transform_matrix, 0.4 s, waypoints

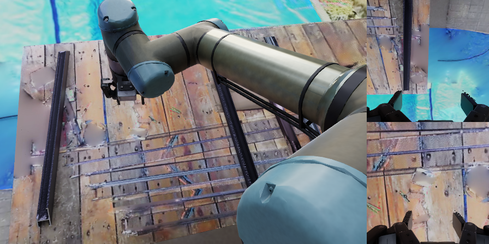R 501 21 106, 0 0 -100, 8 100 0, 63. L 379 361 409, 47 2 -88, 0 100 2, 87. Camera 92 25 766, 42 -19 -89, -21 -97 11
right matrix: -0.997 0.079 0.001 0.501 0.079 0.997 0.000 0.021 -0.001 0.000 -1.000 0.106; gripper: 0.063
left matrix: -0.884 0.000 0.467 0.379 0.009 1.000 0.017 0.361 -0.467 0.019 -0.884 0.409; gripper: 0.087

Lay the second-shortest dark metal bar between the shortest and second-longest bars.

right matrix: -0.995 0.097 -0.006 0.508 0.097 0.995 0.003 0.188 0.006 0.003 -1.000 0.104; gripper: 0.064
